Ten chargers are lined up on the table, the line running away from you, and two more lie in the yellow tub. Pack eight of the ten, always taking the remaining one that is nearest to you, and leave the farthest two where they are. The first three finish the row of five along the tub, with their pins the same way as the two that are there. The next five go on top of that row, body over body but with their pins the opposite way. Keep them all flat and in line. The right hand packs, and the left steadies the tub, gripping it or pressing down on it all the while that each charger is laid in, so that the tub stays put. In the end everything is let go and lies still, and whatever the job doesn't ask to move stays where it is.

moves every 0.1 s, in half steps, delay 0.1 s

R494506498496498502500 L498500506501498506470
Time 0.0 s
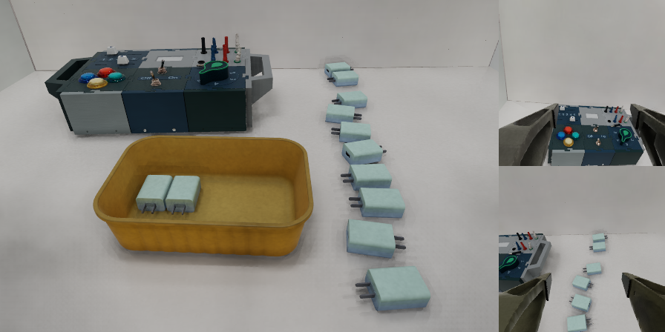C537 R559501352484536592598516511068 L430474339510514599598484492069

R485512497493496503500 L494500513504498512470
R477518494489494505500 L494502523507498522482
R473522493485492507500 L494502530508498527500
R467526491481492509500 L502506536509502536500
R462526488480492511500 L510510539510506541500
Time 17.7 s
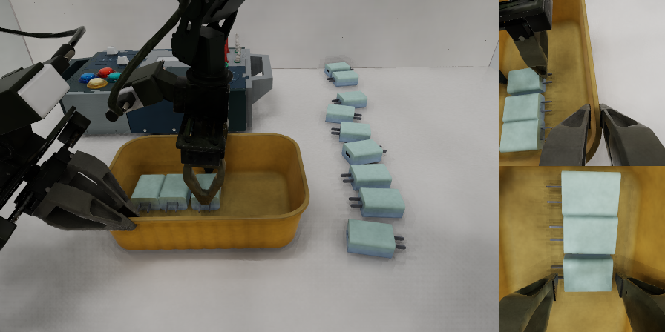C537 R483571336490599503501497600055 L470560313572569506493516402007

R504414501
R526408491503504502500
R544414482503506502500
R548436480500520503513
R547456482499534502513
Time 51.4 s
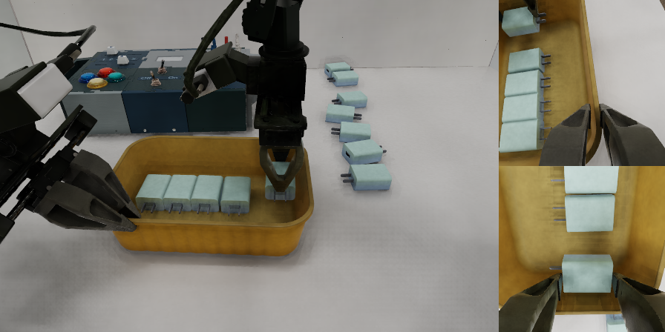C537 R506565333502600502509498600047 L470560312572570501486516402007

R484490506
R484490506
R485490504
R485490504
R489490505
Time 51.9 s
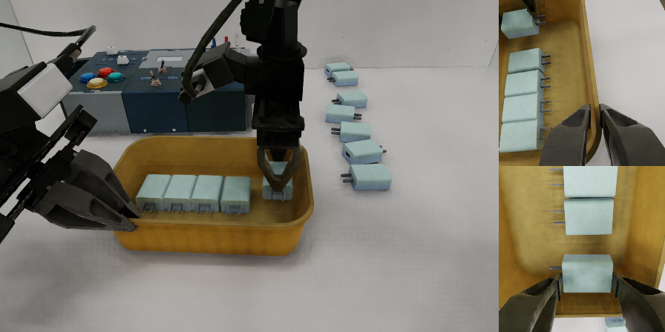C537 R505565334501600503509497600047 L470560312572570501486516402007

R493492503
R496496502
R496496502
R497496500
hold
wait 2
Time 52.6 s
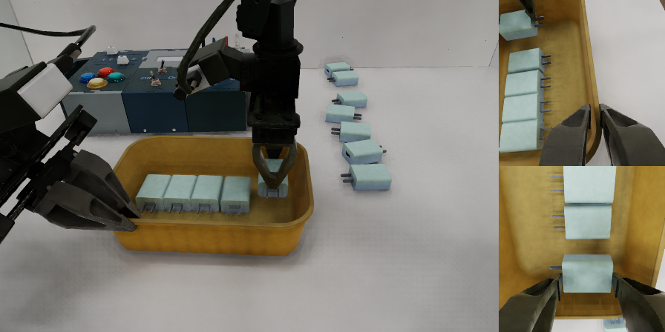C537 R504564334500600504509496600047 L470560312572570501486516402007

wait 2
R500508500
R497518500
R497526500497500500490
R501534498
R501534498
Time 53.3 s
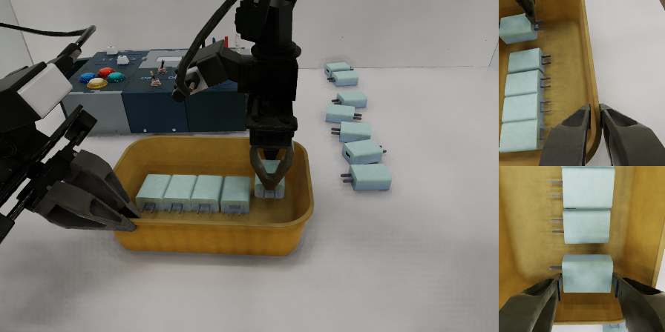C537 R503565334498600504508496600047 L470560312572570501486516402007

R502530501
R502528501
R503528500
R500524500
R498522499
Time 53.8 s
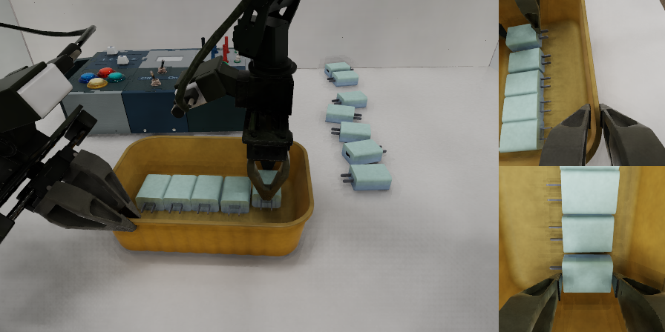C537 R502569334498600504508497600047 L470560312572570501486516402007

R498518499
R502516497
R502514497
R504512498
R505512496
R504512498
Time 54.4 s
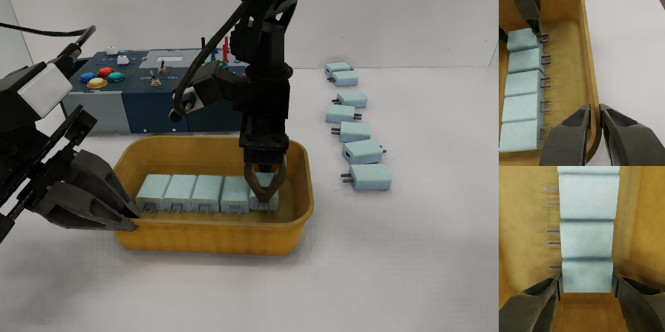C537 R502570335498600503508497600047 L470560312572570501486516402007

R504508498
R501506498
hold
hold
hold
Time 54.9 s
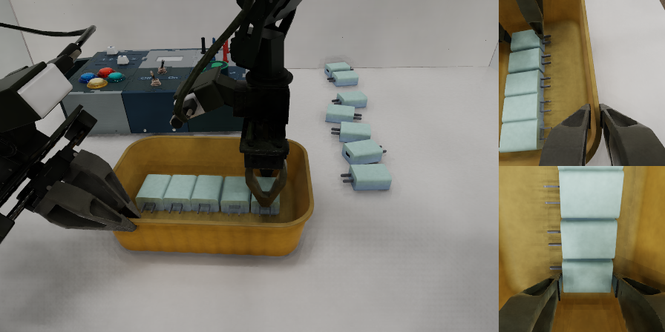C537 R502571334499600503508497600047 L470560312572570501486516402007

hold
R500500500499500502514
R500498500499500502508
hold
hold
hold
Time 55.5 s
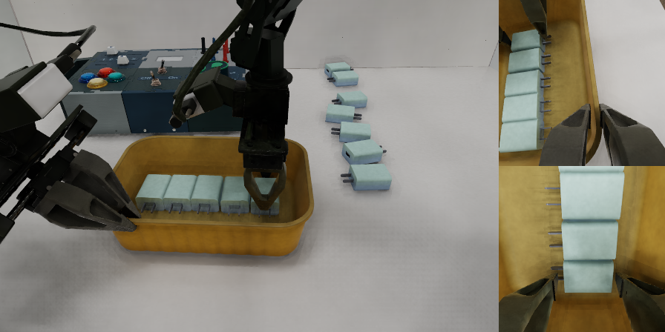C537 R502571334499600502509498600055 L470560312572570501486516402007

hold
R502484501
R502468501
R507438505
R511414508
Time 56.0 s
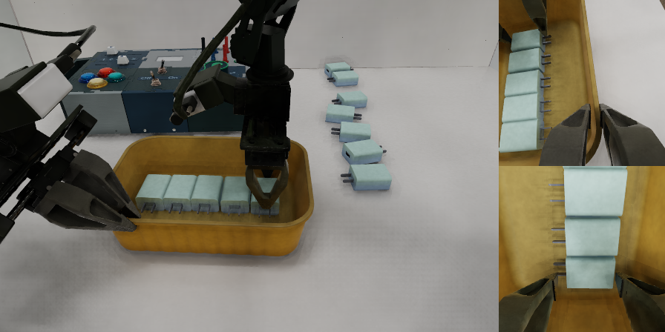C537 R502568333500600501508499600055 L470560312572570501486516402007

R525414513503508502500
R540426516503516502500
R547450513502530501513
R549468510500542500513
R547480506498546499508
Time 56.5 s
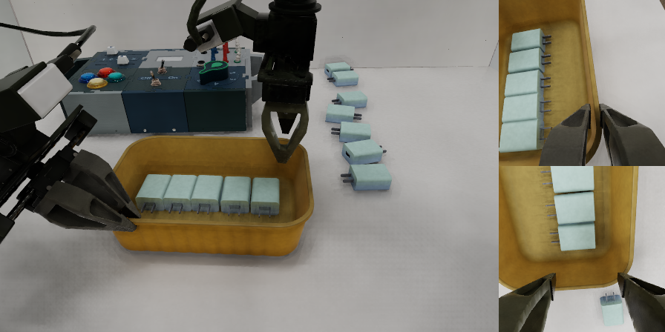C537 R509554337499600503523498597066 L470560312572570501486516402007

R546486508498548499500
R544490507498548499500
R546492508498546499500
R547496506498546499500
R547496506500548500500
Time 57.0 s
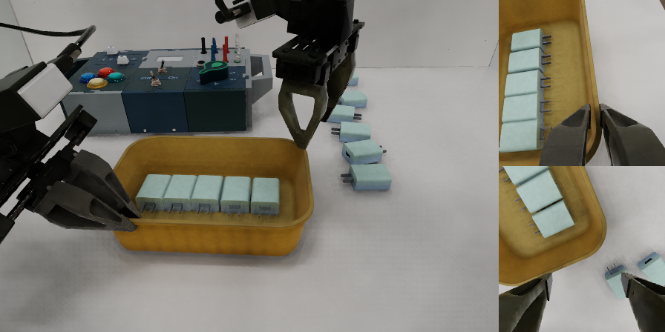C537 R519552340500600502556498583067 L470560312572570501486516402007

R547498506500548500500
R547500506500546500500
R547502506498546499500
R546504508500548500500
R544508507500548500500
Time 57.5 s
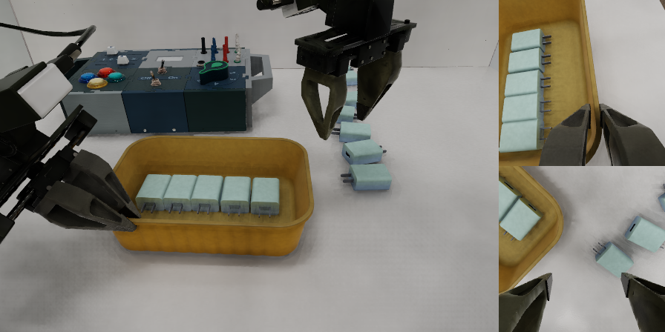C537 R527552342501600502580498560067 L470560312572570501486516402007

R543512505500546500500
R541518504498546499500
R539522503498546499500
R533530501497546500500
R530536499497544500500
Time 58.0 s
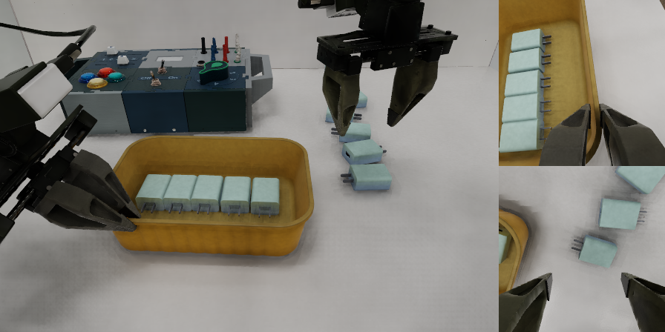C537 R536555345501600502596498529067 L470560312572570501486516402007

R521532495497532498500
R515530493497520498500
R510528492497514498500
R509530491497512498500
R510528492497512498500
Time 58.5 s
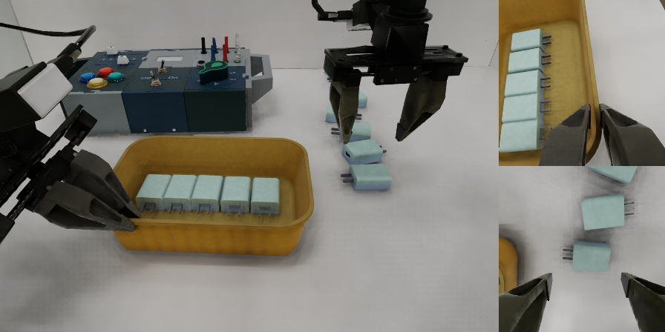C537 R538560346501600501600499509067 L470560312572570501486516402007

R511526491497510498500
R512524494497510498500
R511524491497510498500
R509518491497506498500
R509512491
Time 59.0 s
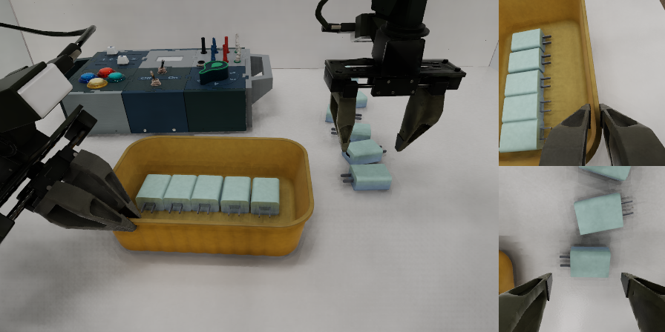C537 R539563346501600501600499502067 L470560312572570501486516402007

R510510490
R509508491
R509508491
R508508489
R506506492
R505504496
R502504497
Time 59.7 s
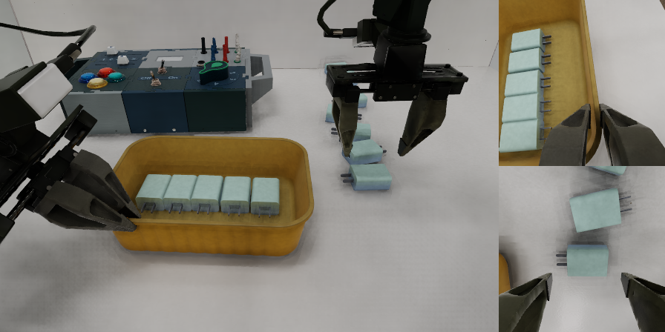C537 R540564345502600500600498502067 L470560312572570501486516402007

hold
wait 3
R499510502
R498520503
R499518502
R499516502
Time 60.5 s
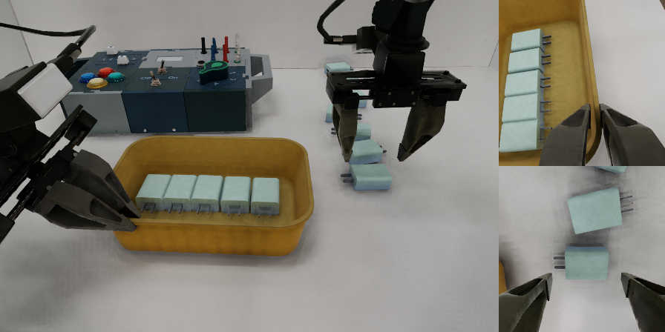C537 R540567345502600499600498502067 L470560312572570501486516402007

R500514500
R500516500
R502516501
R500516500
R501516498
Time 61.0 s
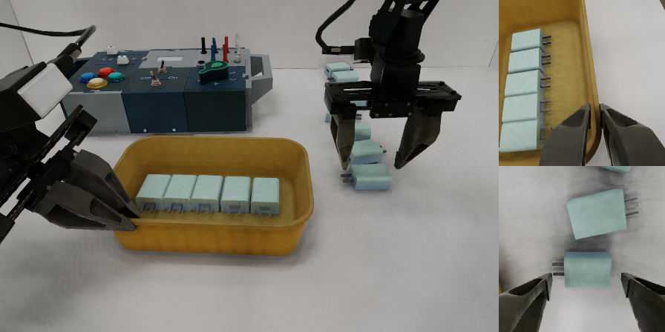C537 R540571345502600500600498502067 L470560312572570501486516402007

R500510500
R502508501
hold
hold
hold
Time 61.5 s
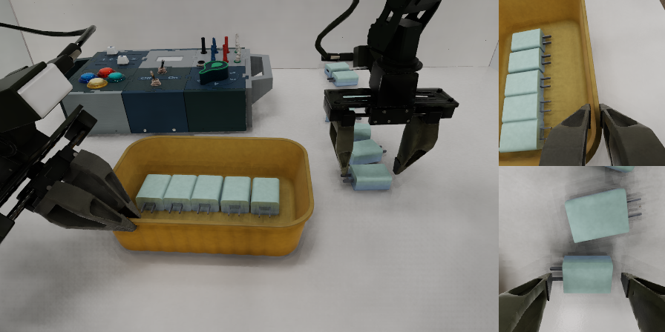C537 R540572345502600499600498501067 L470560312572570501486516402007

hold
R500500500500500500470
R500500500500500500470
R500500500500500500481
R500498500500500500491
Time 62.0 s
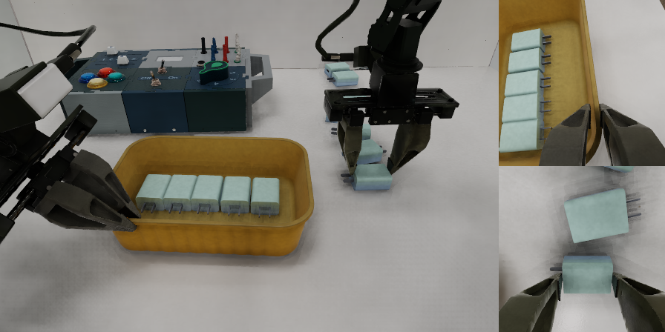C537 R540572345502600499600498501047 L470560312572570501486516402007

R500498500500500500491
R500500500500500500491
R500484500
R500470500
R496444502
R494426505503504502490
R488426506503518502490
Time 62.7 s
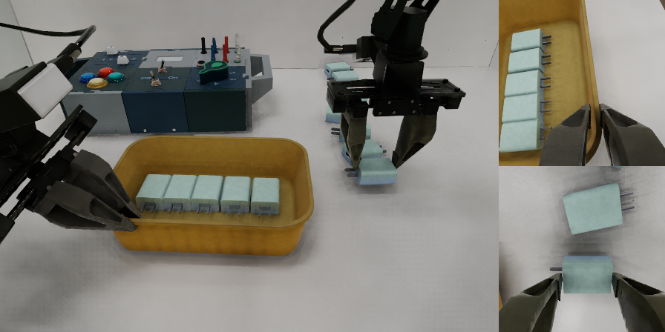C537 R541566344503600498600497501047 L470560312572570501486516402007

R483434507505532503490
R475444507505538503490
R471450506505540503490
R465454507505540503490
R464458506505540503490
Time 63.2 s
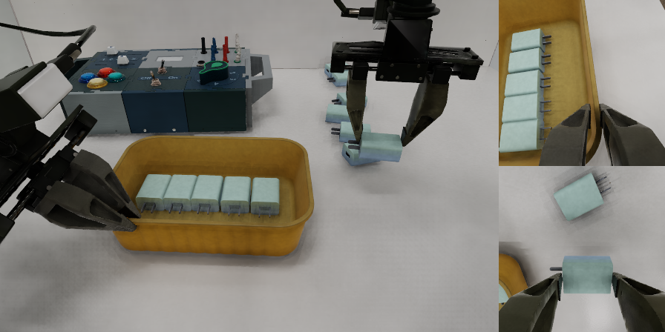C537 R539557342503600496595496470047 L470560312572570501486516402007

R459462506505540503490
R458464505505540503490
R455468505506540502490
R454472502505538503490
R452474503505538503490
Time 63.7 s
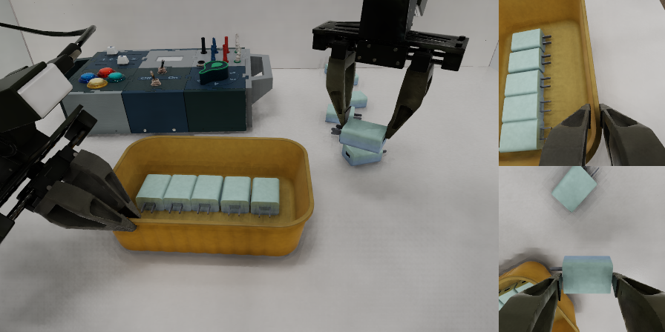C537 R534553341502600496582496442047 L470560312572570501486516402007

R452476503507540505490
R452480503505540503490
R452482503505538503490
R453484501505538503490
R451490497503540502490
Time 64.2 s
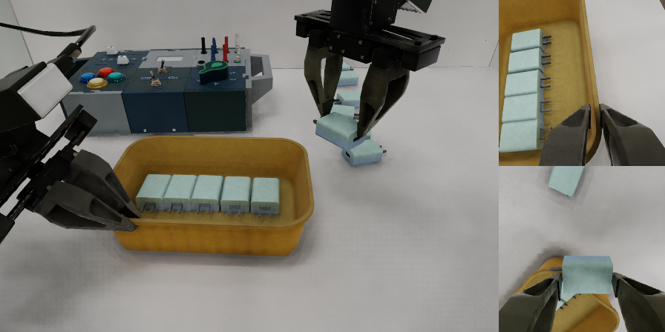C537 R526550339501600497555498416047 L470560312572570501486516402007

R452492498503540502490
R453494497502538501490
R453494497502538501490
R453496497502538501490
R452498495503538502490
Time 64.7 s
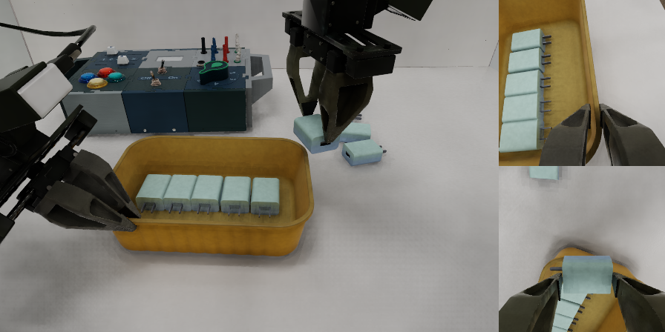C537 R519550337500600497527498404047 L470560312572570501486516402007

R452498495503538502490
R449504496503538502490
R451510497502534501490
R461506500503522502490
R470508501503510502490
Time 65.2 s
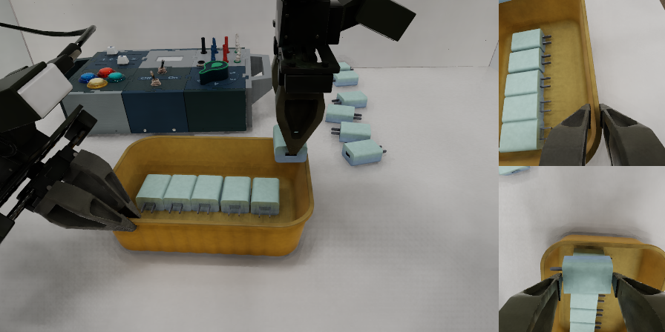C537 R511552334500600498496498400047 L470560312572570501486516402007

R474512502
R477514501
R477512501
R479510502
R479508502
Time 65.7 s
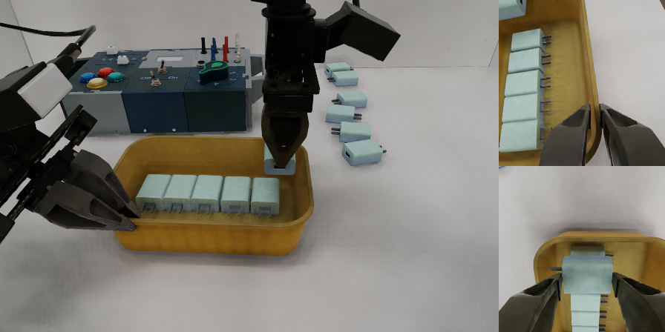C537 R509556334500600498492498400047 L470560312572570501486516402007

R477508501
R480506501
R482500502
R485496504
R485494504
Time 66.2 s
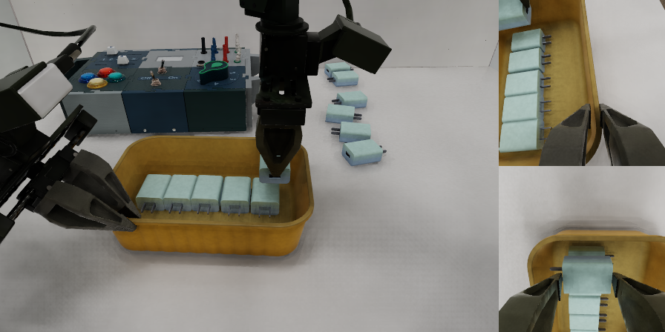C537 R507559333500600498493498400047 L470560312572570501486516402007

R486494502
R486494502
R490494503
R494496501
hold
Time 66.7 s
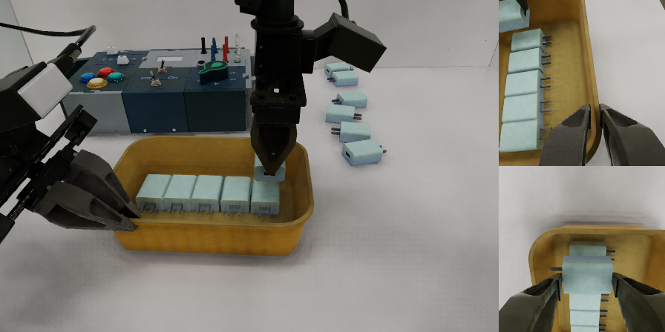C537 R506558334499600499493499400047 L470560312572570501486516402007

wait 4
R497506500500502500490
R496514499
R497524498501502498490
R498526499
R500524500500502497490
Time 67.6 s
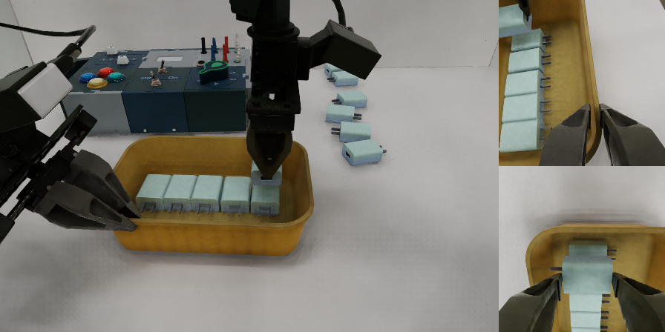C537 R505561334499600500492500400047 L470560312572570501486516402007

R504522498
R501520498
R500516500
R503516500
R501514498
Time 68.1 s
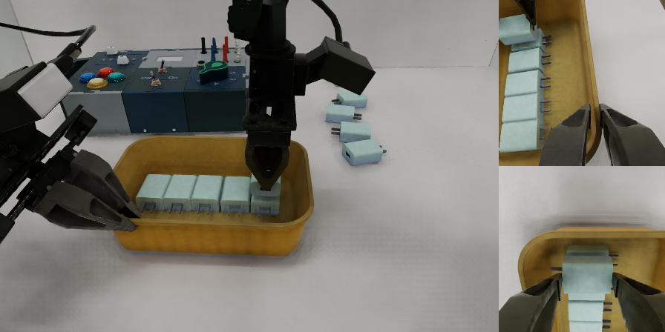C537 R505564334500600499491499400047 L470560312572570501486516402007

R503512500
R504510498
R504506498
R504504498
R504504498
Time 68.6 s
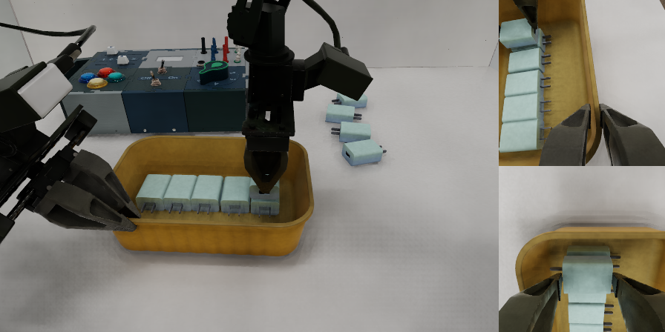C537 R505565334500600500491500400047 L470560312572570501486516402007

R504504498
R504504498
R504504498
R504502498
R504502498
R504502498
R504502498
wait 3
R501500498500500500514
R500500500500500500508
hold
hold
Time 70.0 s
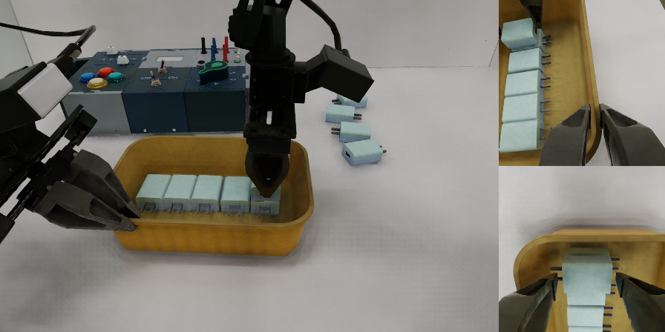C537 R505566333500600499491499400055 L470560312572570501486516402007

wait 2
R499484502
R499468502
R509444509
R513424519
R524432529504486505500
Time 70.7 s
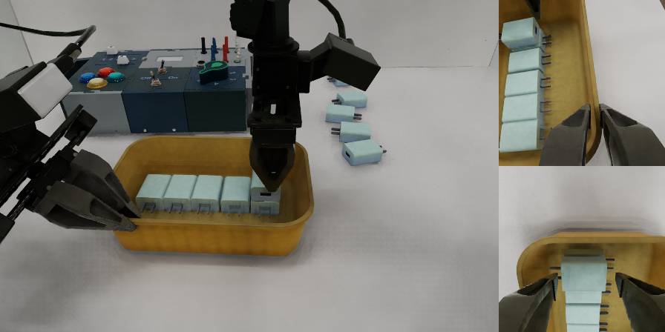C537 R507560333502600498492498400055 L470560312572570501486516402007

R534446536504474505500
R535464534502464504513
R532476527500460503513
R531482522502460501508
R531484522502460501500
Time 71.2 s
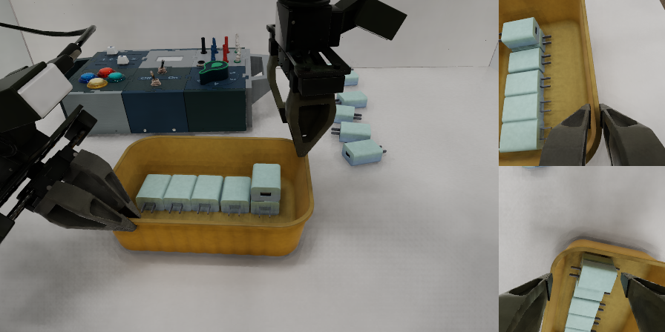C537 R514554340501600499520499402067 L470560312572570501486516402007

R531486522502458501500
R533490523502458501500
R532490525502458501500
R532490525502458501500
R533490523500458503500
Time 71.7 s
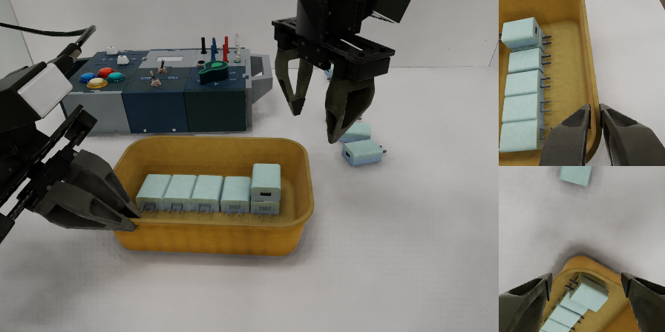C537 R521553345502600499552498415067 L470560312572570501486516402007

R532490525500460503500
R532490525502460501500
R532490525503458502500
R530490526503458502500
R530490526502458501500
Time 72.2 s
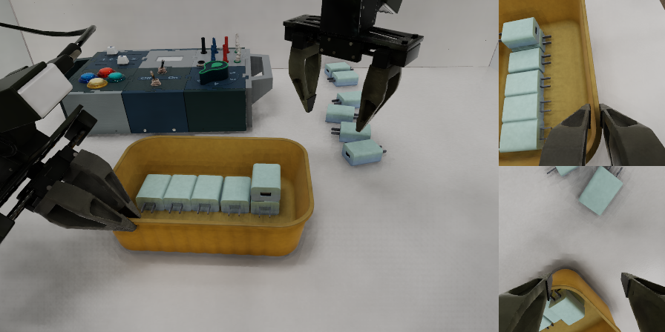C537 R528553349502600498578497438067 L470560312572570501486516402007

R530492526502458501500
R529492528503458502500
R529492532505460503500
R526496533505460503500
R526500533503460502500
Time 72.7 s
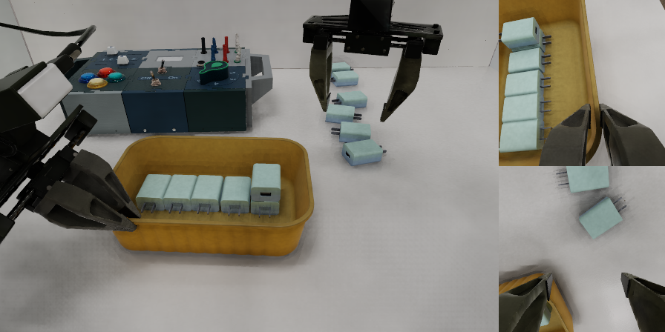C537 R534553353502600498593497464067 L470560312572570501486516402007

R524506532503458502500
R524512532503458502500
R521516532503458502500
R515520530503458502500
R512520528504462501500
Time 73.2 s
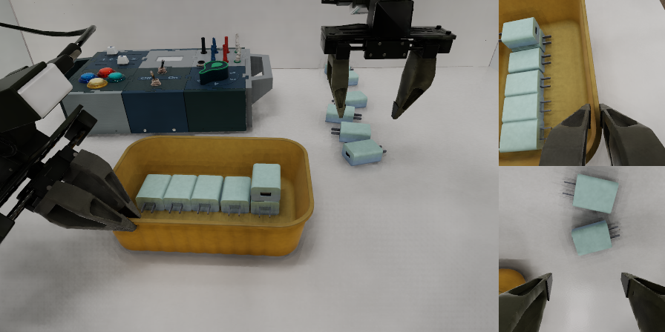C537 R540557357503600498600497499067 L470560312572570501486516402007

R507514522504474501500
R502512518505484503500
R500512517505488503500
R501514516503490502500
R501514513502492501500
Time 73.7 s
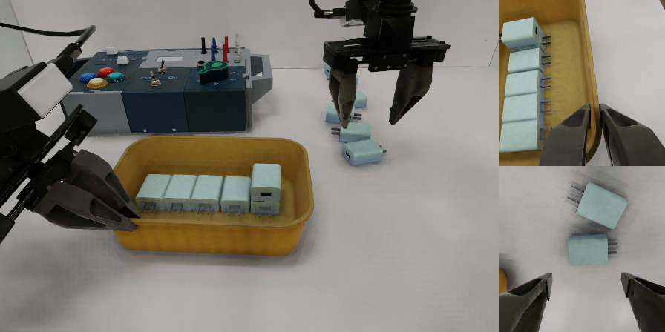C537 R541561358502600499599498517067 L470560312572570501486516402007

R501514513502492501500
R501512513503492502500
R500510514504494501500
R498504513
R498500510
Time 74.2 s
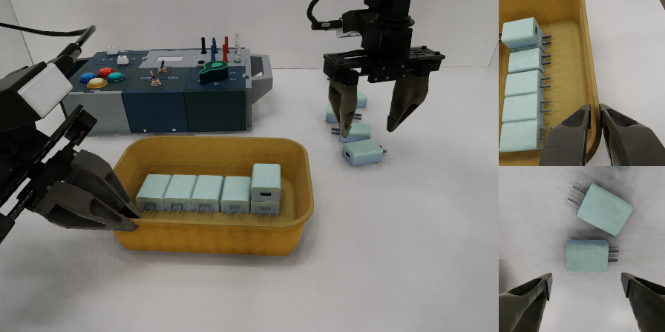C537 R542565359503600498597498522067 L470560312572570501486516402007

R498496510
R498496510
R498496510
R498496510
R498496510
R499496509
R498496506
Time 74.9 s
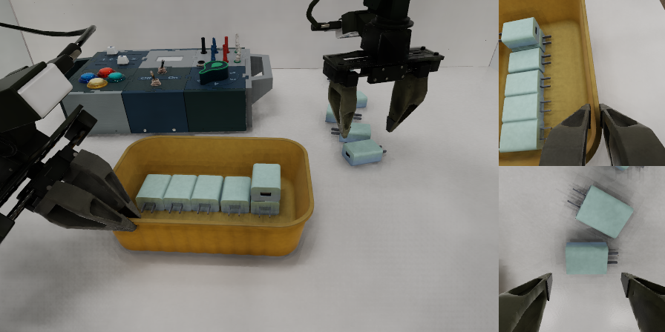C537 R541565360503600499597498522067 L470560312572570501486516402007

hold
hold
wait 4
R500512503
R499520502
R500518500
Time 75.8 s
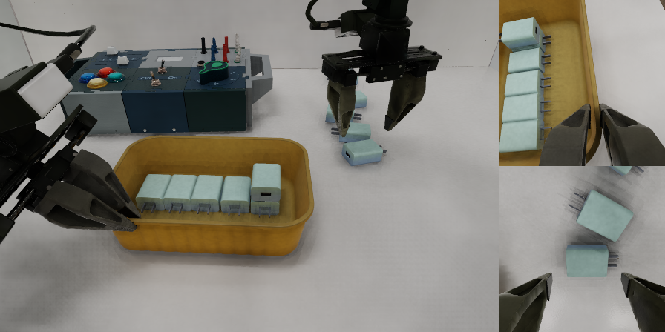C537 R541566360502600500597498522067 L470560312572570501486516402007

R500518500499498502500
R501518498
R501520498
R501518498
R501518498
